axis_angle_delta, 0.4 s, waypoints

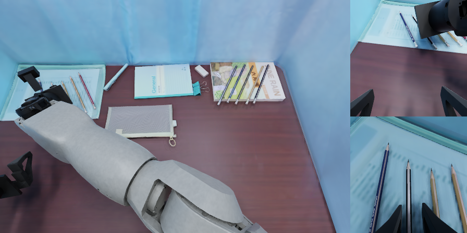R 585 335 24, 67 38 -64, 50 -86 1, 24. L 352 342 90, 85 15 -51, 17 -99 0, 79. Camera 250 -69 553, 43 -1 -90, -1 -100 0

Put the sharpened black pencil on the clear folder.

right position: -0.5 -0.1 5.3; rotation: 0.63 -0.78 0.05 1.9; gripper: 6.4
left position: 0.0 0.0 0.0; rotation: -0.79 -0.09 0.61 0.1; gripper: 8.0
